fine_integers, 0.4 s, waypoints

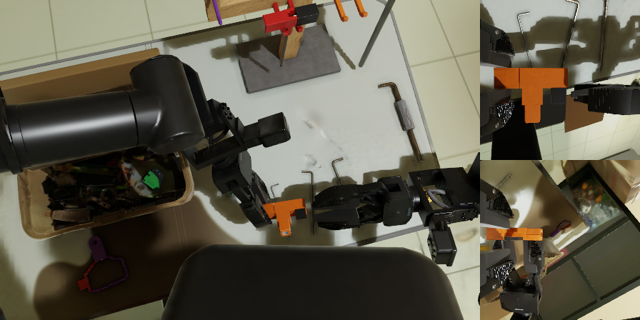R 185 -136 87, 10 98 -18, 56 10 82, 26. L 212 -40 51, -59 -35 -73, -81 19 56, 26. Camera 156 24 780, 23 -5 -97, -23 -97 0
18494,-13646,8742,-7360,-20813,-17828,2617,21178,-4025,5059,16313,-17603,-2000,2586

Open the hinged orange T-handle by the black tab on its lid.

18726,-11243,8182,-7481,-20446,-17677,2604,21184,-4036,5062,16312,-17604,-1994,0
